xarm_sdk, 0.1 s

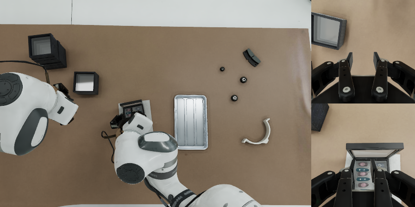R 515 95 81, 55 12 -82, 20 -98 -1, 28. L 526 297 151, 3 1 -100, -97 -23 -3, 44. Camera 427 7 886, 15 -3 -99, 0 -100 3
right.set_servo_cartesian([515.3, 95.4, 81.5, -179.2, -34.6, 11.2])
right.set_gripper_position(272)
left.set_servo_cartesian([526.3, 297.2, 151.0, -178.0, -0.1, -76.8])
left.set_gripper_position(430)

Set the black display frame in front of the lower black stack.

right.set_servo_cartesian([510.4, 94.6, 78.9, -179.8, -29.9, 12.1])
right.set_gripper_position(270)
left.set_servo_cartesian([526.5, 297.1, 150.8, -178.0, 0.0, -76.8])
left.set_gripper_position(427)
